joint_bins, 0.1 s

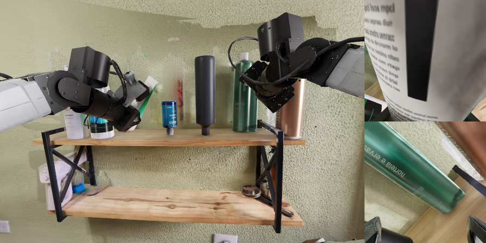R joints 23 48 75 -39 37 53, 258 -232 449, 95 -26 -16, -29 -64 -71, 80. L joints -19 46 65 -37 -6 35, 266 153 383, 93 -23 -30, -37 -74 -56, 44. Camera -234 5 444, 99 -1 -16, -1 -100 -2

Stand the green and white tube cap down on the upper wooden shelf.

128 128 128 128 128 128 206 139 134 129 138 137 119 76
